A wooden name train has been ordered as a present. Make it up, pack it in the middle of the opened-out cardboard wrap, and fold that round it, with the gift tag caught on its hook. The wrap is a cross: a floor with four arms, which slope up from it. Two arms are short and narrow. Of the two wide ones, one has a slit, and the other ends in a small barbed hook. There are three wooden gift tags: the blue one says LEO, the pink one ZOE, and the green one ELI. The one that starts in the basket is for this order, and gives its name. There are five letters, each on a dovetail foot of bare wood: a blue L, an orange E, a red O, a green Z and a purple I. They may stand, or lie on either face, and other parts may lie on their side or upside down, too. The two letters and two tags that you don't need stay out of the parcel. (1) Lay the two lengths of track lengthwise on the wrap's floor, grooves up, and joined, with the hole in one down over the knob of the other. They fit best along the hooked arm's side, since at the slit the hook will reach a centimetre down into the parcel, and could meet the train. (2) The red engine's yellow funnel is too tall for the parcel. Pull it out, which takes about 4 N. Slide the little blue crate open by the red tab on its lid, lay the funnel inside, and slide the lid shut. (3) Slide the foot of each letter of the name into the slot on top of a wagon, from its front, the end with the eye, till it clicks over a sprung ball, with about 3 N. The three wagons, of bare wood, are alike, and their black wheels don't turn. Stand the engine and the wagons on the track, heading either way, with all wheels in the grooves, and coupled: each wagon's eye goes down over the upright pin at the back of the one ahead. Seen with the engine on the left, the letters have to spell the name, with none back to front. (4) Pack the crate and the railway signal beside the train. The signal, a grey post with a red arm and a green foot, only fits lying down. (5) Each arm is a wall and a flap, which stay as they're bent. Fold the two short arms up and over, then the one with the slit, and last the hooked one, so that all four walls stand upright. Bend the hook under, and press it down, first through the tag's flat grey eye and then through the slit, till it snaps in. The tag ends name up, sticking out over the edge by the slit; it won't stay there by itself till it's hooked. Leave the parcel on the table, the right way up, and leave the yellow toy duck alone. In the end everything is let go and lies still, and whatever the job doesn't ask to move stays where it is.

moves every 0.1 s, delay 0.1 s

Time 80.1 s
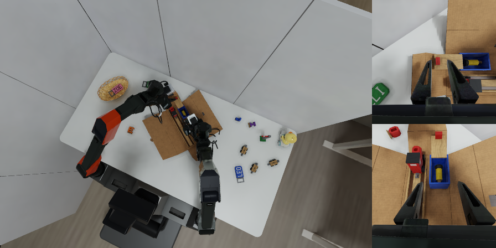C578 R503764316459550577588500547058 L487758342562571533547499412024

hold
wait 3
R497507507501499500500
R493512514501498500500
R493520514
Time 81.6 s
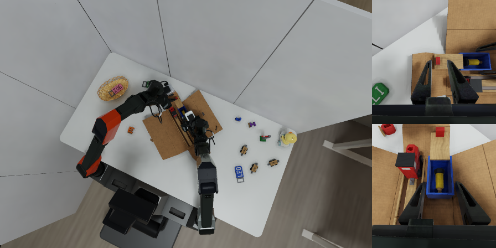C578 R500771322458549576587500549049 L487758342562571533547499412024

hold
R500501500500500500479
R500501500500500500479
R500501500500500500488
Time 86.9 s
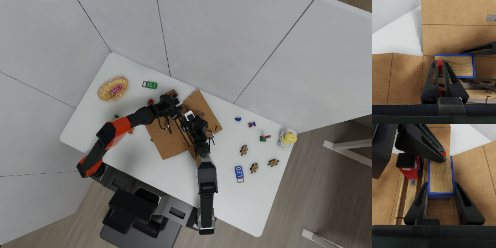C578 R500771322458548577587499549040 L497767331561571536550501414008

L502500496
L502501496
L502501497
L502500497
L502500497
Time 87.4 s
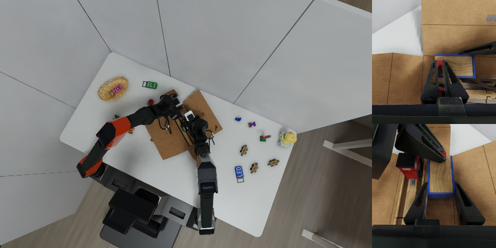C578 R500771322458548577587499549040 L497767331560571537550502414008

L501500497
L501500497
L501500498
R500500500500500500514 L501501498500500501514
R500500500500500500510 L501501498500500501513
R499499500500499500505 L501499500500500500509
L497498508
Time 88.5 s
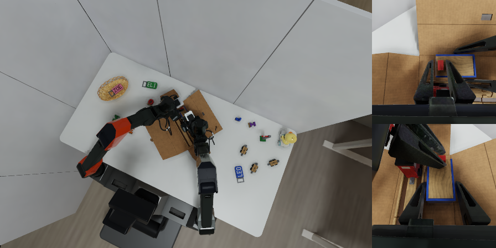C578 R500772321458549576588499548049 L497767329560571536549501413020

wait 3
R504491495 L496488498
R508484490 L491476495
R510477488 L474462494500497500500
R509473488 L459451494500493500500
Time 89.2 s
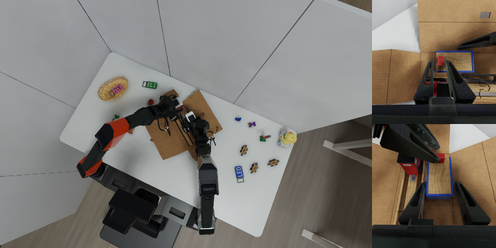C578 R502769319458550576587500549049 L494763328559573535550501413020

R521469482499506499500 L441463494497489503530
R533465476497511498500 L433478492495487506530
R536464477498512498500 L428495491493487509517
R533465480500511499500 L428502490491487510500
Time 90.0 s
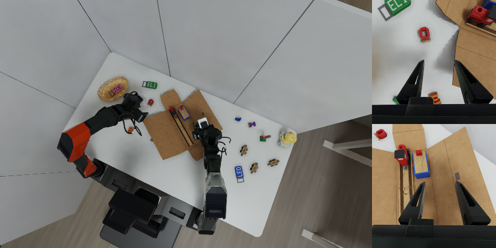C578 R518753307473554580594498533049 L444754322530589534576499435049

L431520491483487512500
L432522490481487512500
R501502499 L440520491482488511500
R501502499 L448518493483489509500
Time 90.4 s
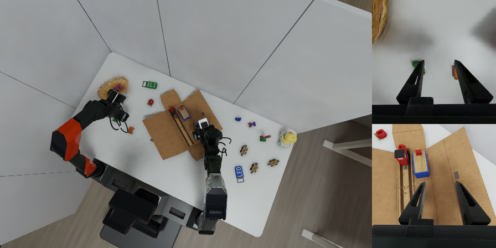C578 R518753307473554580594498533049 L417761319509598516587500451049

L465515494486493506500
L476512496490495504500
L490506498495498502500
L497502499
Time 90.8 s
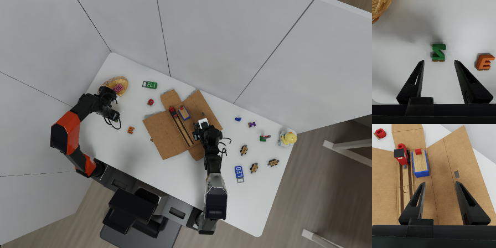C578 R518753307473555579594499533049 L403766317500600501591500459049

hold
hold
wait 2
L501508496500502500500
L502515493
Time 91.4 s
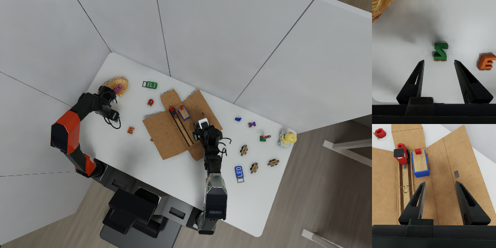C578 R518753307473555579595499533049 L403766317500600500591500459049

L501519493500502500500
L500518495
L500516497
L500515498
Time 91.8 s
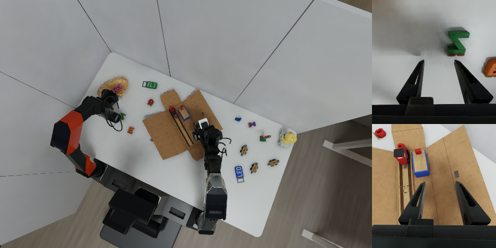C578 R518753307473555579595499533049 L403774315500600500591500458049

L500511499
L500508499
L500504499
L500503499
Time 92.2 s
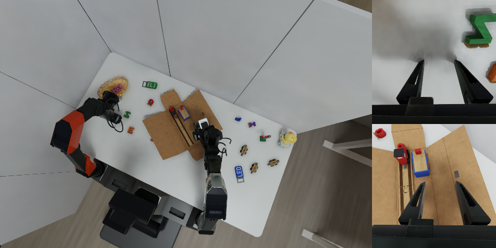C578 R518753307473555579595499533049 L403776315500600500591500458049

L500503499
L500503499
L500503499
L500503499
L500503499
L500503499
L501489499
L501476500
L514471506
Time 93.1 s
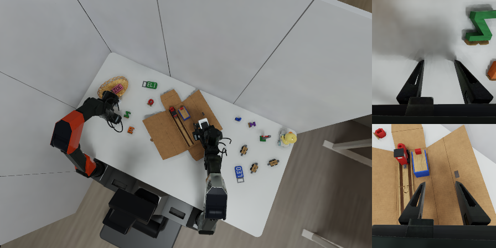C578 R518753307473555579595499533049 L403775314499600499591500458049

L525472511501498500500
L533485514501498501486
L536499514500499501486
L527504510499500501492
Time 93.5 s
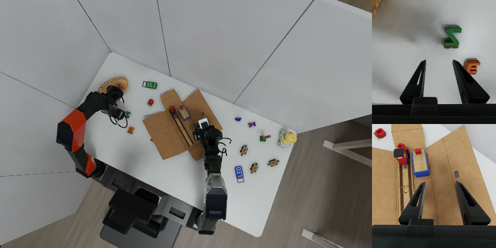C578 R518753307473555579595499533049 L412766318500600499592500461040

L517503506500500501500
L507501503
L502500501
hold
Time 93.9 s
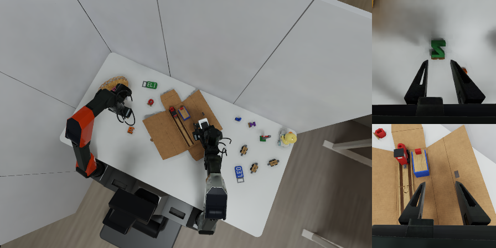C578 R518753307473555579595499533049 L419767320499600498592500461035

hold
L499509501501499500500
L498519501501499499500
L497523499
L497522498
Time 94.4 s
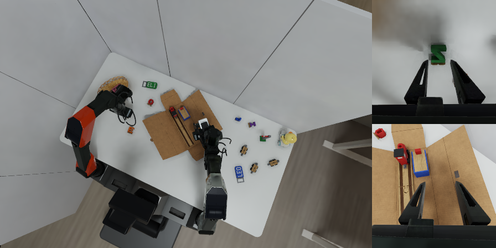C578 R518753307473555579595499533049 L419772321500600500592500462035

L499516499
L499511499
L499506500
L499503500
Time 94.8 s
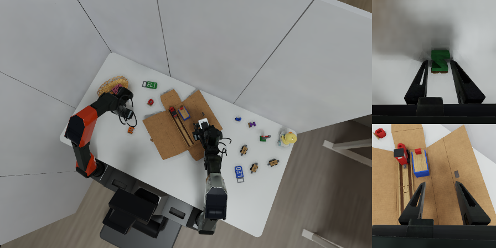C578 R518753307473555579595499533049 L418777321500600500592500462035

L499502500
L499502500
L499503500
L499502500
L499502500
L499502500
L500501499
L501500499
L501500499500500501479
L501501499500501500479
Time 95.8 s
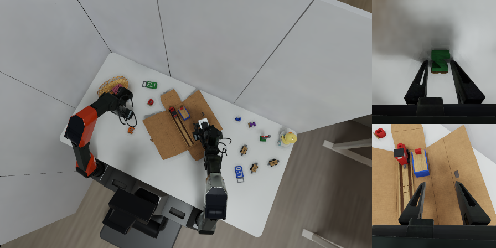C578 R518753307473555579595499533049 L418777321500600500592500462031

L501501498500501500488
L501500499500500500489
L501500499499500500489
L501500499500500500489
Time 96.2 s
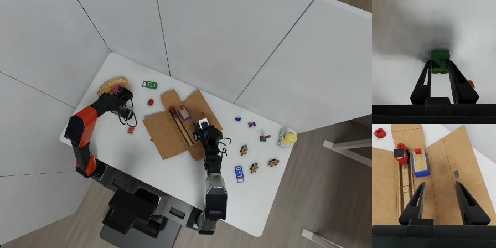C578 R518753307473555579595499533049 L418777321500600500592500462025

hold
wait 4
R480484488506490508493 L500488500
R460467476511481515493 L500475500
R455456469513478515500 L512459498503507491490
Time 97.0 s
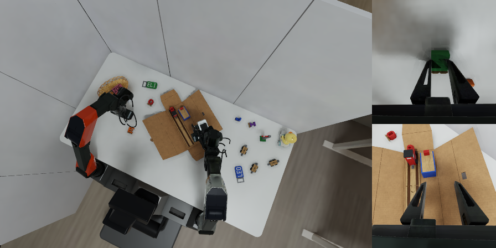C578 R513751304462550578591505541044 L418775319499600499592501462025

R454452467514477514500 L523450493506513483490
R454454466513476514500 L531450485508520476490
R454457466512475513500 L536457480509525472490
R459464470510477510500 L537462478509527472490
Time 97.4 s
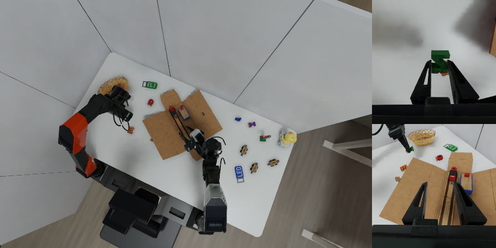C578 R495735291429526566570514570043 L429759315524597501578481441025

R463470473509479508500 L536464476509528474490
R473480480506486505500 L536464477509528475490
R481489486504491503500 L536465476509528475490
R489494491502495501500 L537466477509528474490
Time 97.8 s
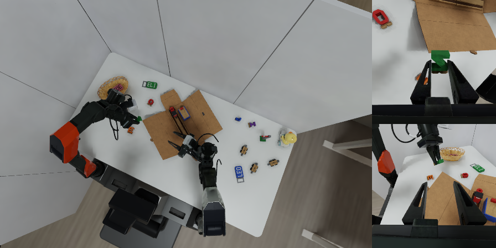C578 R483724282413512548549512586043 L446743304561578491530466411025

R495497496 L538467477509529474490
R497498498 L538471477509528475490
R498499498 L539473477509528474490
R498499498 L536481478506525477490
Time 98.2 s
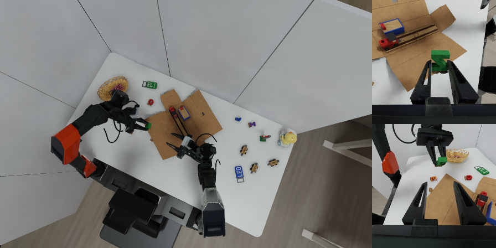C578 R482724281413512547548512587043 L460732294577557472485473405025

R498498499 L532487481504521480490
R498499499 L523495487503515486490
L516500493501510491490
L508500498501504496490
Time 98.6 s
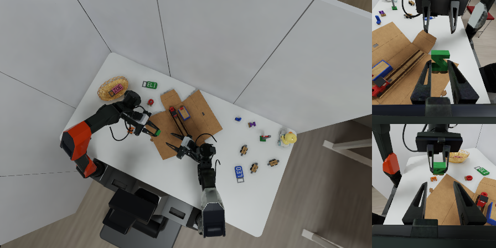C578 R482724281412512547548511587043 L471729287579539452454485412025

L503499501
L500497501
L500496502
L500496502
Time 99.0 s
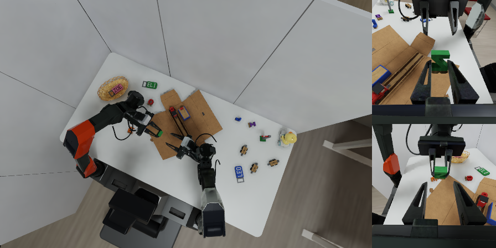C578 R482724281412512546548511587043 L473730286578537450452485414025

L500497501
L500497501
L500498501
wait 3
R491501507499501500500
R483503514498501500500
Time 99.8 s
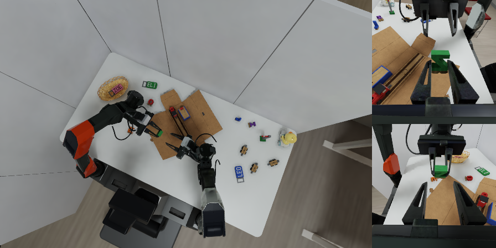C578 R481723281412512547548511587043 L473729286578537450452486414025

R479503514
R479507513
R484507509
R489506506
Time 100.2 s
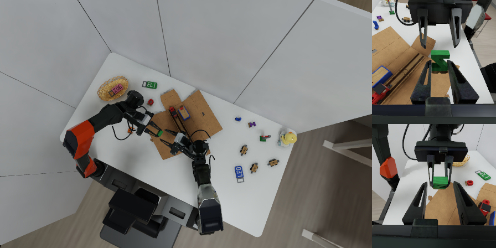C578 R474723285412511547548511587043 L473729286578537450452486413025

R495504504
R498502503
R500501502
hold
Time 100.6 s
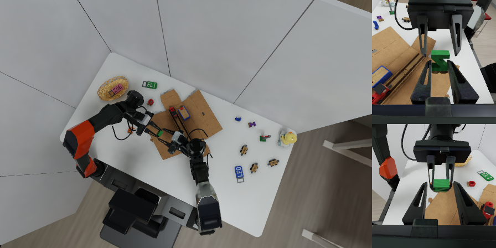C578 R472724286412512546547511587043 L473729286578537450452486413025

R500501501
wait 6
R502502500
R503505500
R503504500
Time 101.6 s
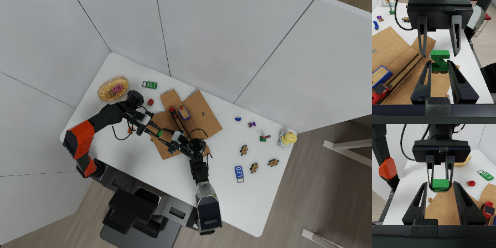C578 R472724286412512547548512587043 L473729286578537450452486413025

R502503500
R502501500
R502501500
R502501500
R502501500
hold
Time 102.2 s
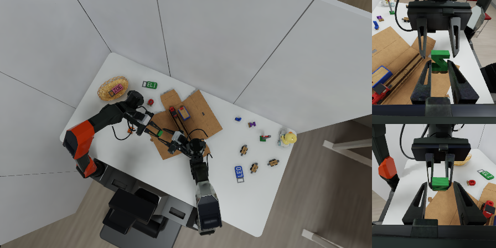C578 R473725286412512547548512587042 L473729286578537450452486413025

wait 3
R499498500
R497496499
R497496499501501500471
R498497499501500500471
R498498499500500500484
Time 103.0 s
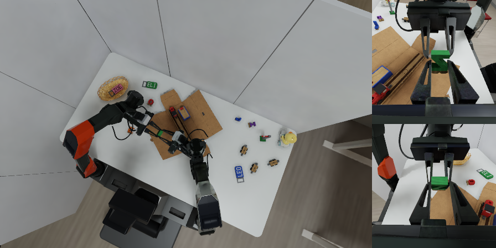C578 R473725286413512547548512587027 L473729286578538451452487413025

R499498500500500500490
R498498500500500500490
R498498500500500500490
R499498500
hold
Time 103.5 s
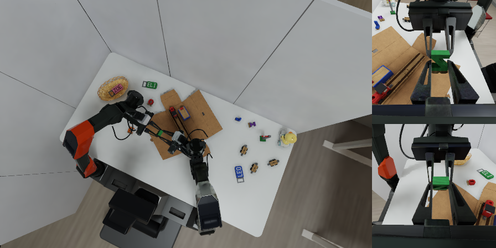C578 R473725286413512547548512587025 L473729287579538451452487413025

hold
hold
L500500500500500500514
L500500500500500500512
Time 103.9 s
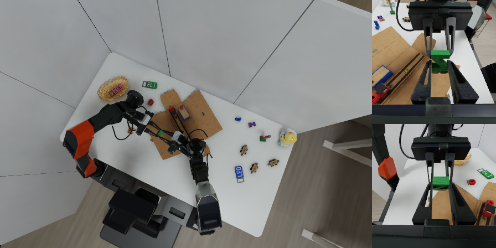C578 R472725286413513547549513586025 L473729287579538451452487413026

L500500500500500500508
hold
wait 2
L488495508
L476490515
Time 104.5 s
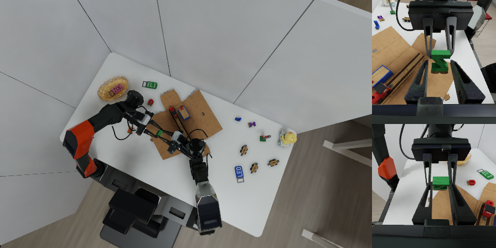C578 R472725286413513547549513587025 L471729286578538450451487414035

L478489518
L485493514
R519503523494515502490 L494497507
R537505545488530504490 L498499504
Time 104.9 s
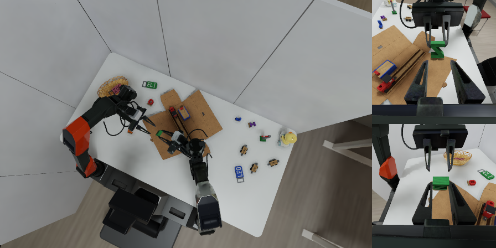C578 R473725288414513550552515584025 L465725291578538451452487413036

R545504552488535505490
R544505551489535507490
R537506544491530507490 L516503517512491502494
R529506539493526507490 L533506532526483504494
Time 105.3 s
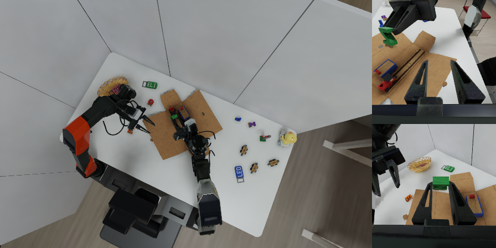C578 R490724307446516583582532547025 L466726293579540454455489412035

R519506527495518505490 L541498536529477499500
R509506517497510503490 L542491536524473495500
R501506508498504502490 L535495532516474493500
R498504503 L532499526509476492500
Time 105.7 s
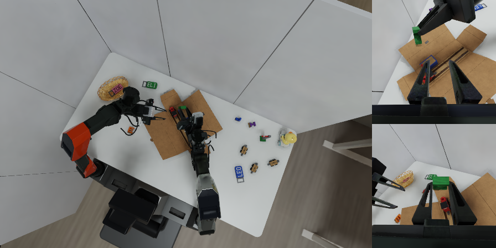C578 R498725317466518592588540525025 L481725310588548501490521403030

R498503501 L521503519504483494500
R499501501 L515505510502491496500
L506506506501495499500
L502504501
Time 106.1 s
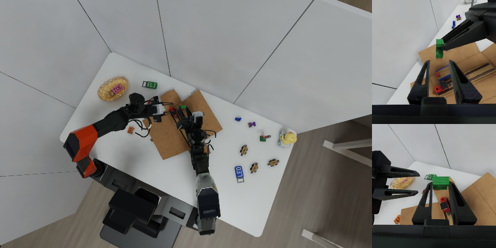C578 R498726318466518592588540524025 L489725317589540523513527405030

hold
hold
hold
hold
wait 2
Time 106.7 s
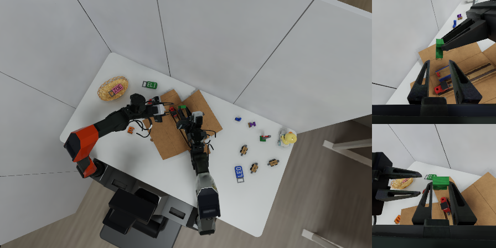C578 R498726318466518592588540524025 L489726318588540524513528405030

L510503502
L519506503500501501500
L523509504
L520510505
L514507504
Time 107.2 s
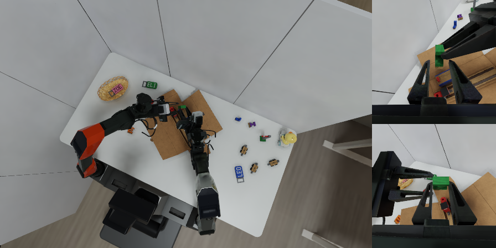C578 R498726318466519592588540524025 L495728319588541524513528405030

L509505503
L504502501
hold
hold
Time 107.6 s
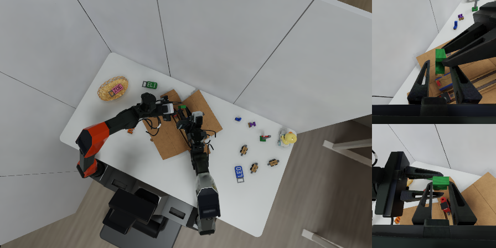C578 R498726318466519592588540524025 L498730320588541523512528405030

hold
hold
L501500500500500500476
L500500501500500500476
L500500500500500500488
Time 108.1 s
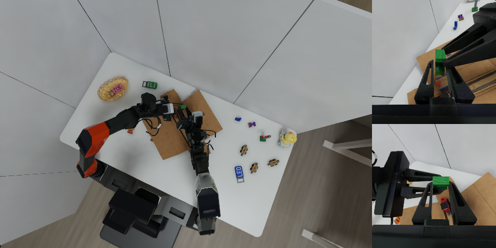C578 R498726318466519592588540524025 L499729320588541523512528405016

L500501500500500500493
L500500501500500500493
L500500501500500500493
hold
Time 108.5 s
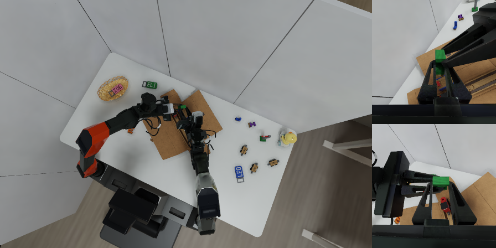C578 R498726318466519592588540524025 L499729320588541523512528405013

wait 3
R500500500500500500514
R500500500500500500512
R500500500500500500508
hold
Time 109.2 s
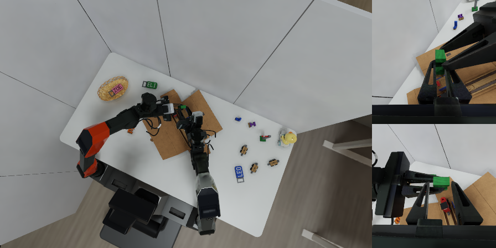C578 R498726318466519592588540524036 L499730320588541523512528405013

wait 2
R506496486
R511493473
R511492472
R510488479
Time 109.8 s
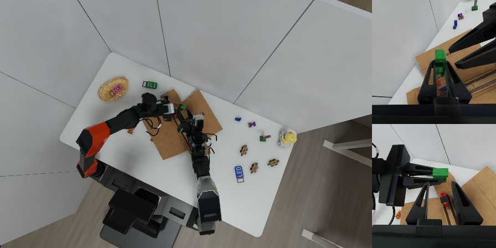C578 R499727312466521592588541524036 L499730320588542523512528405013

R530502473499507495518
R551518464495513490518
R561524457493515490509
R561520456493515490500
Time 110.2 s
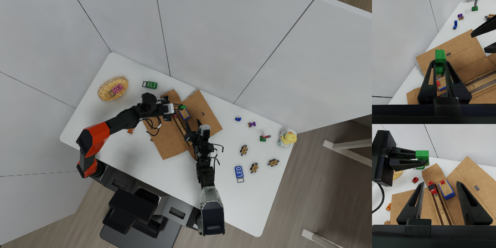C578 R511732302477528593593534513053 L499730320588541523512528405013

R561519455492515491500
R560519455492514492500
R560520454491514492500
R560521454490515493500
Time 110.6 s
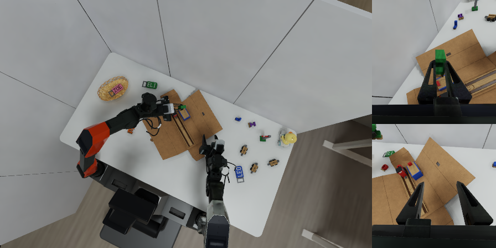C578 R533743285497542591597522493053 L499730320588541523512528405013

R561521455490515495500
R561521455490514495500
R562523454490514496500
R562525453489515497500
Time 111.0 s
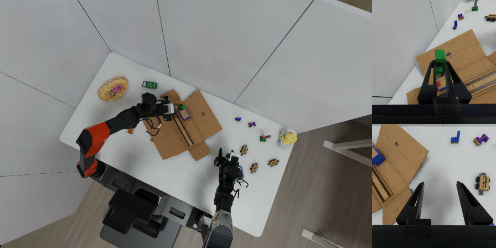C578 R555752269516554583596511474053 L499730320588541523512528405013

R563524453489515499500
R562523454489514500500
R558522457490514500500
R553520461491512501500
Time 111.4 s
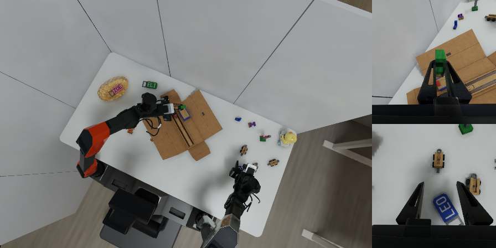C578 R577760252530564571591502459053 L499730320588541523512528405013

R537516471493509502500
R525513480495507502500
R512508490497503501500
R506504495
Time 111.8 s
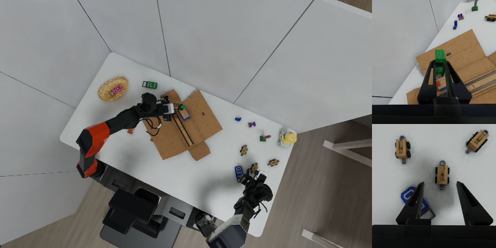C578 R589765243536570562587499450053 L499730320588541523512528405013

R502502498
R501501499
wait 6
R500509502
R500519504
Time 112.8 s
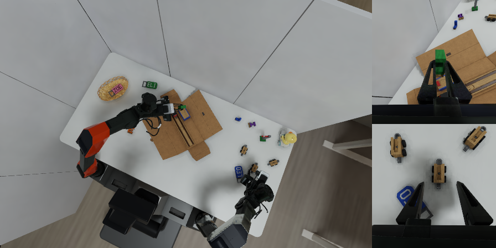C578 R591766242537570561586499449053 L499730320588541523512528405013

R500524505
R500524506
R501518505
R499515504
